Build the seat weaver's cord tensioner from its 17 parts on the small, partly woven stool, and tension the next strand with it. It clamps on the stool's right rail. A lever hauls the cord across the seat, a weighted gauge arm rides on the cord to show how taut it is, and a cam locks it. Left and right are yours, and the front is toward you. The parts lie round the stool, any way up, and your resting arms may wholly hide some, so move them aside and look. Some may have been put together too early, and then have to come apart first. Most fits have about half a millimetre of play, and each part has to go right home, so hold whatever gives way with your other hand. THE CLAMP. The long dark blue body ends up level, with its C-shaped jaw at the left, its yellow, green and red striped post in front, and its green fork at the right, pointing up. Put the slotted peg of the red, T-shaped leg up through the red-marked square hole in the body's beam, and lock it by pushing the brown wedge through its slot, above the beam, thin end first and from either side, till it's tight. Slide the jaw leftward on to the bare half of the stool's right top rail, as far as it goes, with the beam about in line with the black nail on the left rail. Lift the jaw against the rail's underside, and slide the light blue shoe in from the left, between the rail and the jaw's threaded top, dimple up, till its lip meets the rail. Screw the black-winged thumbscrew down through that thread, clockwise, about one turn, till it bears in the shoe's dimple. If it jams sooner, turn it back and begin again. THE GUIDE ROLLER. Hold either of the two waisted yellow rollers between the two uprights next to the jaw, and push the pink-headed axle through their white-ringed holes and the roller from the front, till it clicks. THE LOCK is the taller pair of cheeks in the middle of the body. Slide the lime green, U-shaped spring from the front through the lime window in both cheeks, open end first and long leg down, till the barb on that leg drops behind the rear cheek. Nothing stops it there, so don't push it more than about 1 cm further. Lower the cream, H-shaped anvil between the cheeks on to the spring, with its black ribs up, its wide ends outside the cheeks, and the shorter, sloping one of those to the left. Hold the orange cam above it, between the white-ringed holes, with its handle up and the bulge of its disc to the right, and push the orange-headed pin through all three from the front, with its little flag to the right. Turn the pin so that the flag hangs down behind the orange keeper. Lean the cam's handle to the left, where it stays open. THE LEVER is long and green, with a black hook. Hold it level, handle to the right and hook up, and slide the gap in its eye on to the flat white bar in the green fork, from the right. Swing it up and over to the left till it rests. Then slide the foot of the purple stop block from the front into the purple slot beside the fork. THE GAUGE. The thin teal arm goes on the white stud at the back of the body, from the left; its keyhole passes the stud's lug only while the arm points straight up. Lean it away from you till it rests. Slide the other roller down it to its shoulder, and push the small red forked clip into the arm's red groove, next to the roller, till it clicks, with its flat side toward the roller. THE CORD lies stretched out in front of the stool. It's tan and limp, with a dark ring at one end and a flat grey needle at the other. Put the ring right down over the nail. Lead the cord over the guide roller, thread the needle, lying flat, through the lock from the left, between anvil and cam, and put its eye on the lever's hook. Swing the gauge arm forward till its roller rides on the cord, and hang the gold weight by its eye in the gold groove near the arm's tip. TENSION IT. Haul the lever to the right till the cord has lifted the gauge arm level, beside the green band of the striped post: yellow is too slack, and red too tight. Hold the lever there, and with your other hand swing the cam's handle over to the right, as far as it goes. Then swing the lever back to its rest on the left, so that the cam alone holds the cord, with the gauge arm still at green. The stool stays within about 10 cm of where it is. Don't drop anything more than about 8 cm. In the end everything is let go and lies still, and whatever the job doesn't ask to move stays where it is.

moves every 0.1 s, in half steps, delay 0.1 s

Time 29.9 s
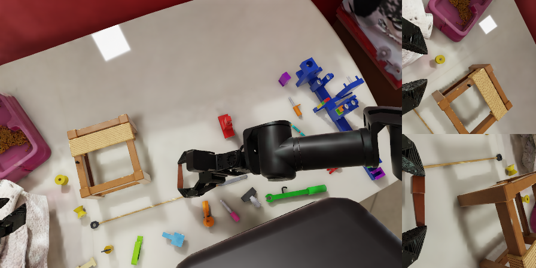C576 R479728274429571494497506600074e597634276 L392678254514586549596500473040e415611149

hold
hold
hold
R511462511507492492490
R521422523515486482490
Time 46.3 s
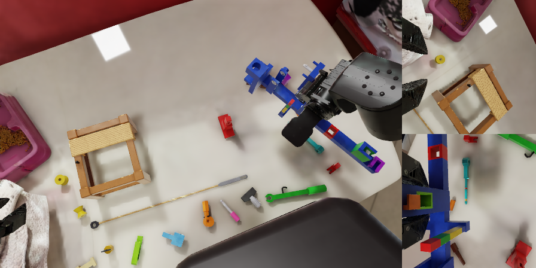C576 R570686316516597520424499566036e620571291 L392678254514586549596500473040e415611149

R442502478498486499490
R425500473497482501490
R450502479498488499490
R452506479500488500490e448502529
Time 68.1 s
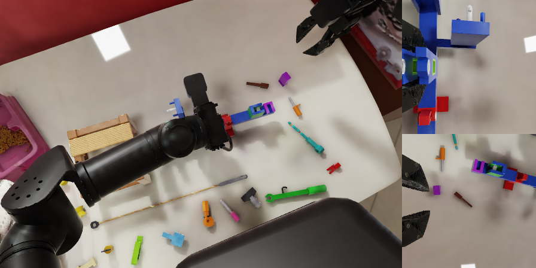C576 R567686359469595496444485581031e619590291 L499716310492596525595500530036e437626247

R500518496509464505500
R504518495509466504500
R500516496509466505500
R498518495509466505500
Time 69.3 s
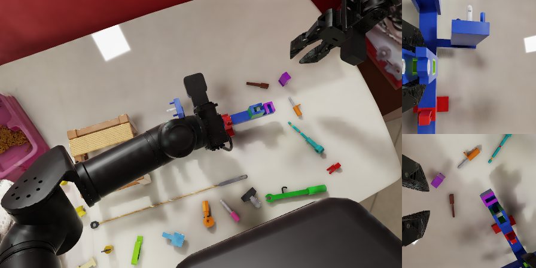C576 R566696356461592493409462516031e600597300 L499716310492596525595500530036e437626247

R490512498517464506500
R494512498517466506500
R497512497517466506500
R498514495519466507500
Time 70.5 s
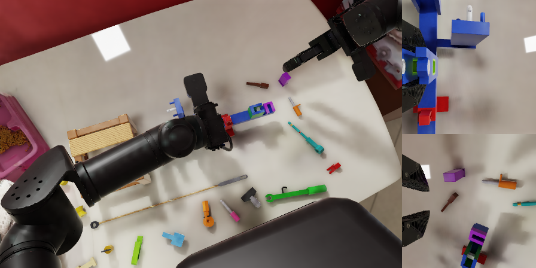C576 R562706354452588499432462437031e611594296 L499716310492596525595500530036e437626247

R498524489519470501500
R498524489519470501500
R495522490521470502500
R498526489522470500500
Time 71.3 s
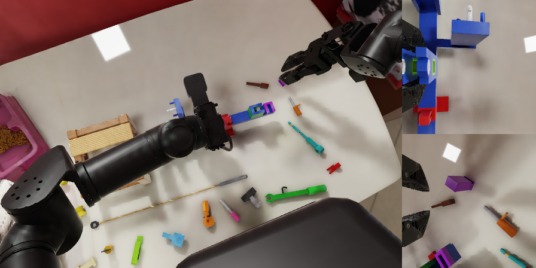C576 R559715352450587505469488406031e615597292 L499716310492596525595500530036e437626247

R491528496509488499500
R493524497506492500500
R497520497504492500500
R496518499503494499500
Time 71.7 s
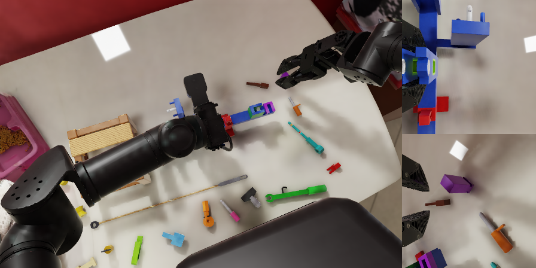C576 R557720352450586507478495403031e612601293 L499716310492596525595500530036e437626247

R494516498503494499500
R494516498504494500500
R496516499505494498500
R499510497
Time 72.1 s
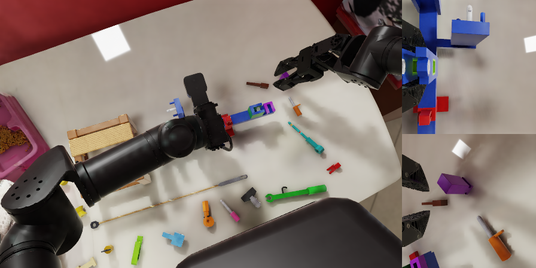C576 R556723352451587507483498402031e610603293 L499716310492596525595500530036e437626247

R498504499
hold
hold
hold
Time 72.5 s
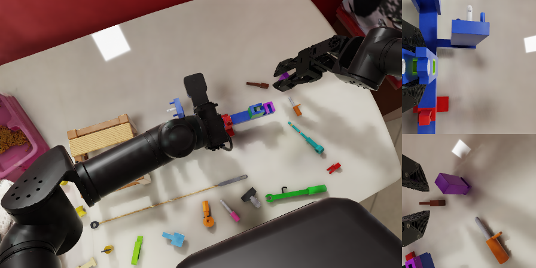C576 R556724352451587507483498401031e609604293 L499716310492596525595500530036e437626247

hold
R490518498
R478536496
R474540494
R478534496
R485528501
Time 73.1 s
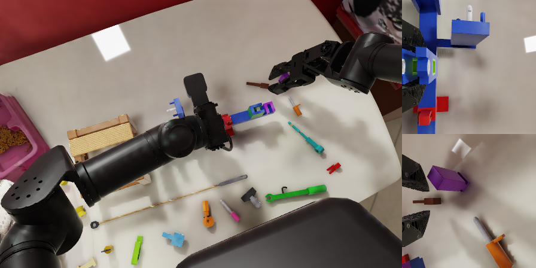C576 R552731352451587507483499401031e605608294 L499716310492596525595500530036e437626247

R483526500
R489514500
R494504500
R499498502499502502469
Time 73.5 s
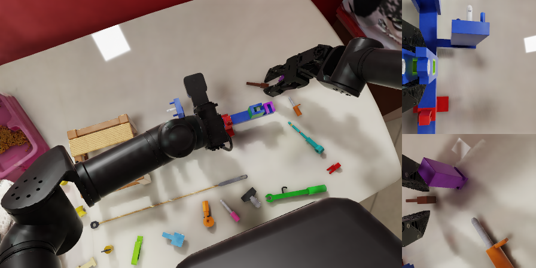C576 R551734352451587507484499401031e601611294 L499716310492596525595500530036e437626247

R497498501499502502469
R500500500500502500478
R499500502500500500490
R499500502500500500490
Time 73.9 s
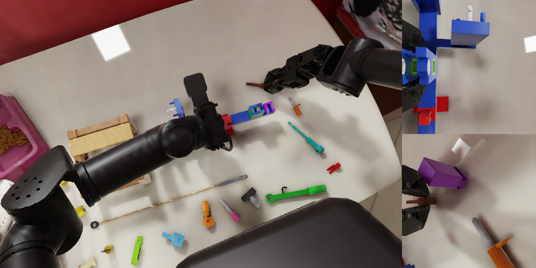C576 R550734352451587507483498401011e601611294 L499716310492596525595500530036e437626247

R500500500500500500490
R500480500
R502460501
R501444509
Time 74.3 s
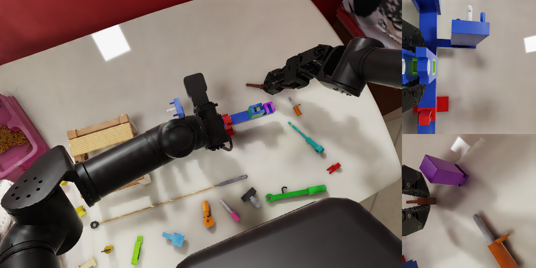C576 R550732351451587506483497401011e603610294 L499716310492596525595500530036e437626247

R500442511
R499464508
R501484509
R501498503
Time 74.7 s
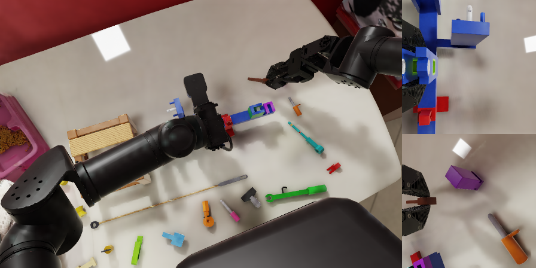C576 R550724352451587507483498402011e609602294 L499716310492596525595500530036e437626247

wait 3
R497458490502510501490
R492418477502520501490
R479406460501528503490
R471418448503532503490
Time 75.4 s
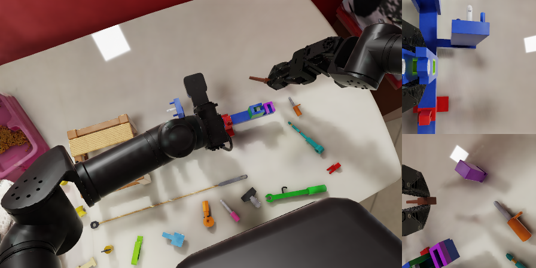C576 R549713347453587514470499405011e616595291 L499716310492596525595500530036e437626247

R468442434500530504490
R471458435500530504490
R479474449501522503490
R478482446499520502490
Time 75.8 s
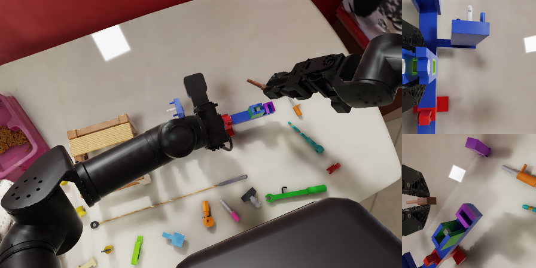C576 R545705337455586524452500412011e624590286 L499716310492596525595500530036e437626247

R479486438500526500490
R479492443499520502490
R478496440499522502490
R478498434499528502490
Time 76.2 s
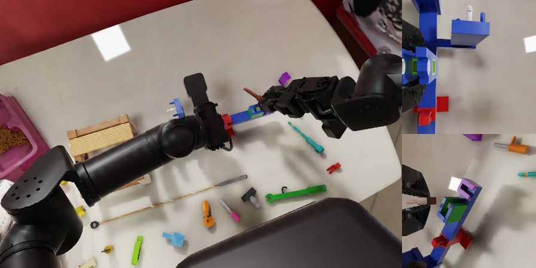C576 R541702327460586533438501422012e627590284 L499716310492596525595500530036e437626247

R478502436497520503490
R480510436496520500490
R477510433498526499490
R475510432497518503490
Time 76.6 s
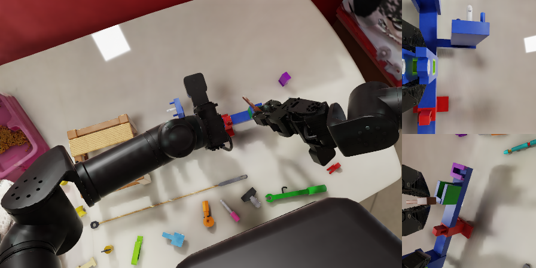C576 R537701318467585541424502435012e626593283 L499716310492596525595500530036e437626247

R475518430497520503490
R477522433498528499490
R475524432496518500490
R473532436495518502490
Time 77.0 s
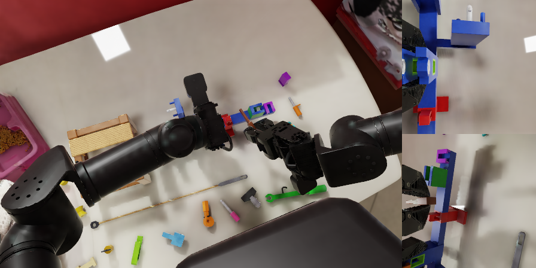C576 R533704306474584547414501449012e621602285 L499716310492596525595500530036e437626247

R476536446499524502490
R475536443497520501490
R479538466496512500490
R480534490497510501490
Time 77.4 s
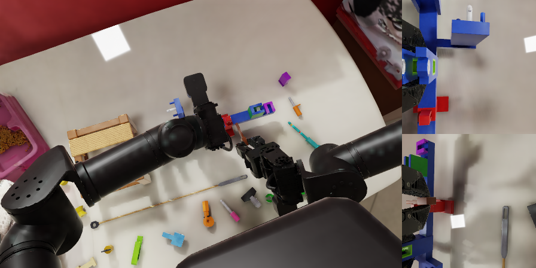C576 R529709298480584550407500462012e614612285 L499716310492596525595500530036e437626247

R484530502500508500490
R487526499498506499490
R492522499498506499490
R492516499
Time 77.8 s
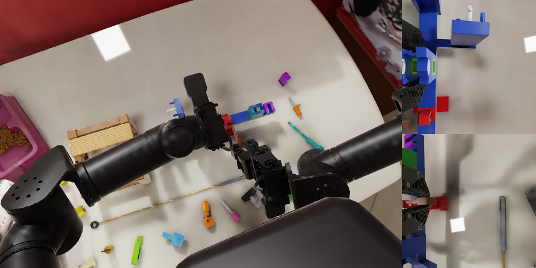C576 R526715299483584551405500468012e608618286 L499716310492596525595500530036e437626247

R493516497500504500490
R494514500
R494510504
R495504509
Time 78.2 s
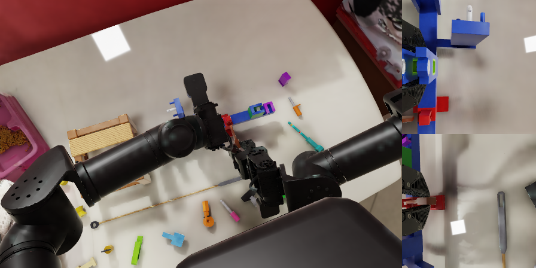C576 R525717299484584551405500469012e606620285 L499716310492596525595500530036e437626247

R496500505
R497500503
hold
hold
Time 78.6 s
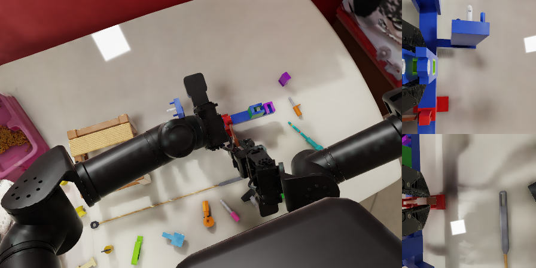C576 R525718300484584551405500470012e606620286 L499716310492596525595500530036e437626247

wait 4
R497500503497504501490
R496498505495504502490
R493498512
R497498520
R496498522
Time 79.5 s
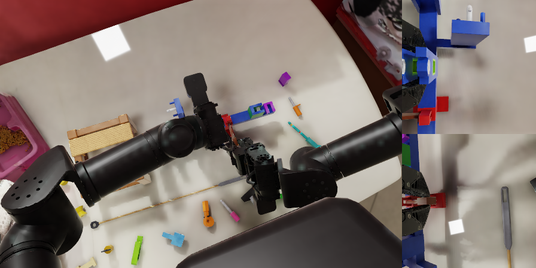C576 R524718301484586549404498471012e606619286 L499716310492596525595500530036e437626247

R495498519
R495498513
R497498514
R497500514
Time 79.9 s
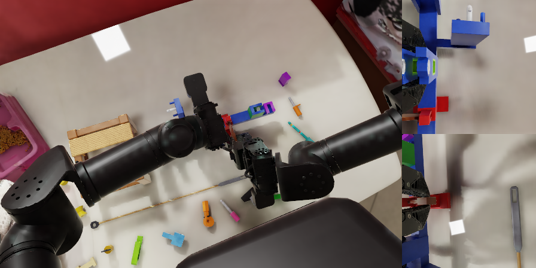C576 R523718304484586549404498471012e605618287 L499716310492596525595500530036e437626247

R496500516
R497500507
R499498504
hold
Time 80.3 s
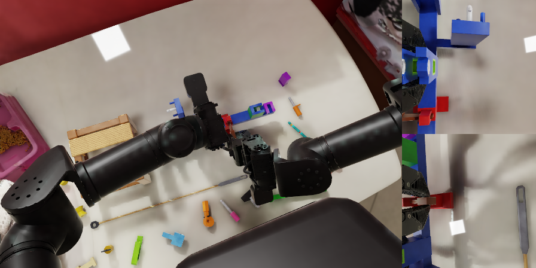C576 R522718306484585549404498471012e605618288 L499716310492596525595500530036e437626247

hold
R500500500500500500515
R500500500500500500515
R500500500500500500513
R500500500500500500506
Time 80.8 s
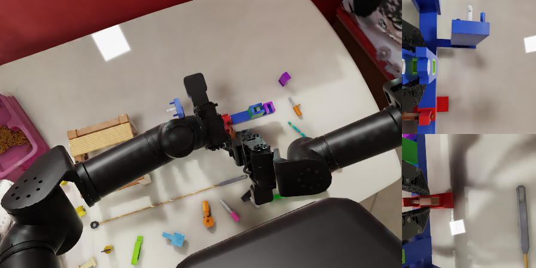C576 R522718306484585549404499471022e605618288 L499716310492596525595500530036e437626247

hold
hold
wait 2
R504468489
R507436475
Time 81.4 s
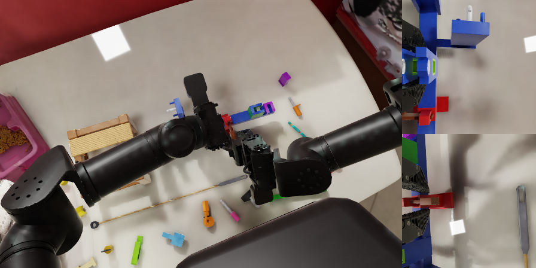C576 R523716305484586549404499472025e605617288 L499716310492596525595500530036e437626247

R505454482
R501486496
hold
hold
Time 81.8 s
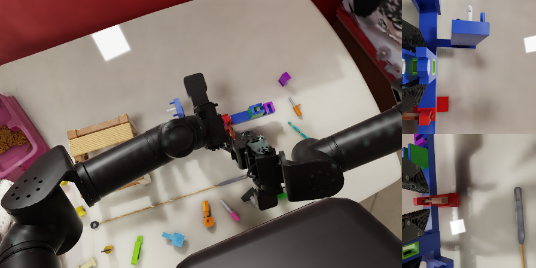C576 R523710303484586549404498471025e609614288 L499716310492596525595500530036e437626247

hold
R531492510497506503540
R557486518492512505540
R574484524492516505540
R570486529491518507538
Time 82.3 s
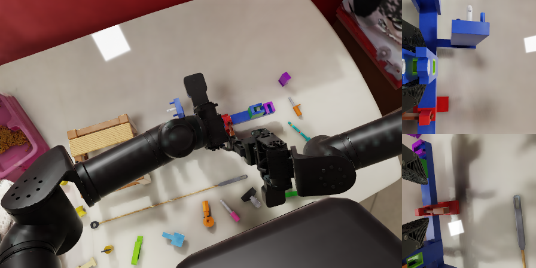C576 R530708305484587547403495476058e614611286 L499716310492596525595500530036e437626247

R572492530488520508527
R567492532491520507516
R568494530487524510506
R564496529484528513500
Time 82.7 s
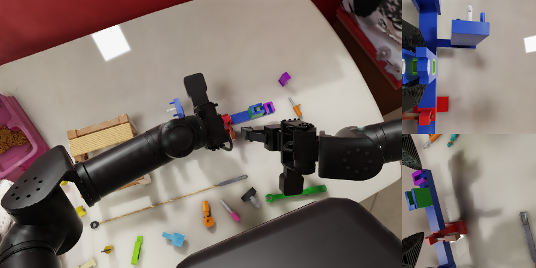C576 R542707309484590541401487490089e625602281 L499716310492596525595500530036e437626247

R556496532484532513500
R541498527484530513500
R526498523484530513500
R517500517482530512500
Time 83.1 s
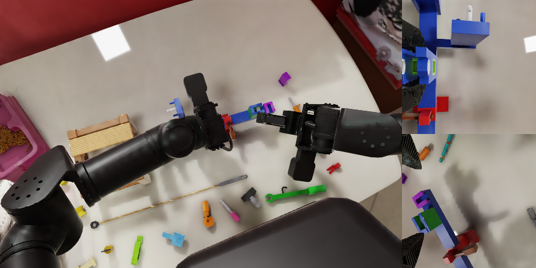C576 R552707314482593531404476516090e631596277 L499716310492596525595500530036e437626247

R503500514484530513500
R497502514484530513500
R487504506482528514500
R481504504482528514500
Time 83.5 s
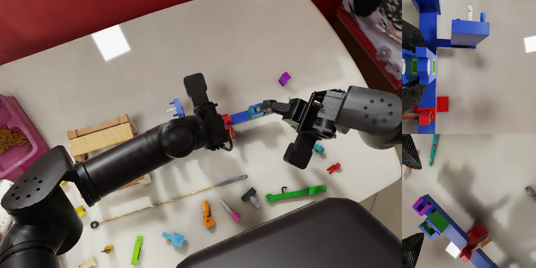C576 R552708315478595523413471540090e631595277 L499716310492596525595500530036e437626247

R474504501484528513500
R470504499484528513500
R462506494482528514500
R459506495482528514500
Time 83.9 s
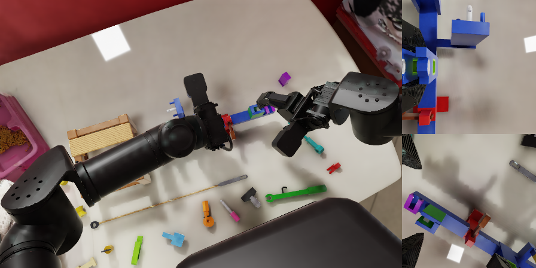C576 R547709315474595517425469558090e629597279 L499716310492596525595500530036e437626247

R454508491482528514500
R452508490482528514500
R449508489482528514500
R447508488482528514500
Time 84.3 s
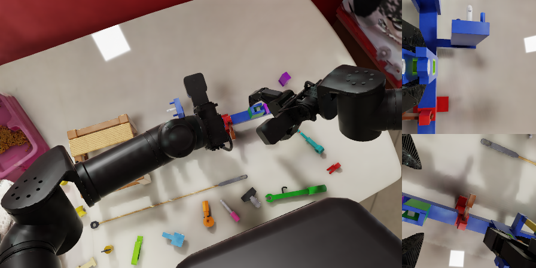C576 R537710314466593510445472579090e625601282 L499716310492596525595500530036e437626247

R446510485482528514500
R446512485482528514500
R450522489482526512500
R460528493485520511500
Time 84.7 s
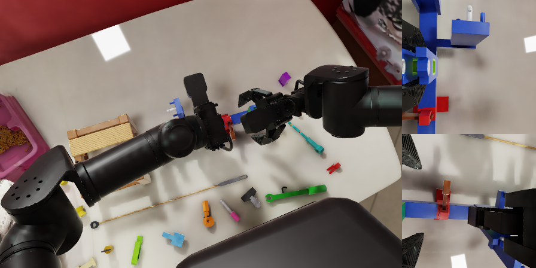C576 R527711312459591506463477590090e621605284 L499716310492596525595500530036e437626247

R469526492488516508500
R479524492494508504500
R487524495
R493518495
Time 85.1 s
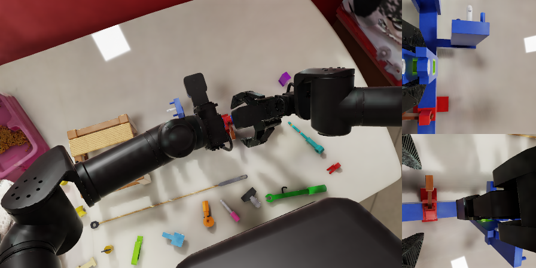C576 R521716312454589505472481594090e617610284 L499716310492596525595500530036e437626247

R495516496
R493516497
R493516497
R493514495
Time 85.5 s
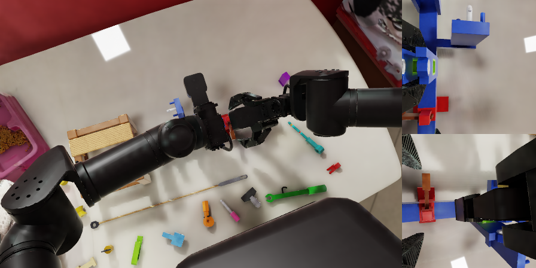C576 R520719312455589505472481594090e615612284 L499716310492596525595500530036e437626247

R498508495
R500506496
R501504496500500500460
R501502496500500500460
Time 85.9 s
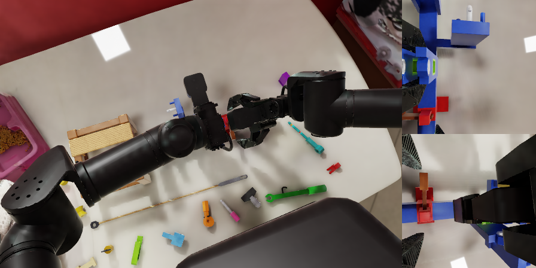C576 R520720312454589505472481594085e615613285 L499716310492596525595500530036e437626247

R500502496498500499460
R501502498500500500460
R501504496498500499460
R501504496498500499460
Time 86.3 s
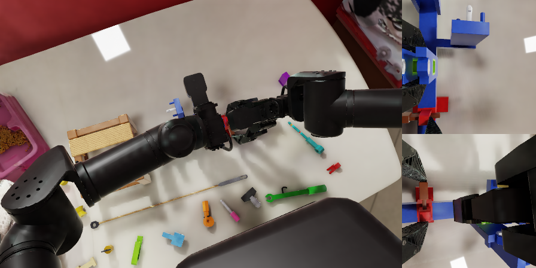C576 R519720312454589505472481594060e615613285 L499716310492596525595500531036e437626247

R501504496498500499460
R501502496494500498490
R501502496491500496490
R501500498491502496490
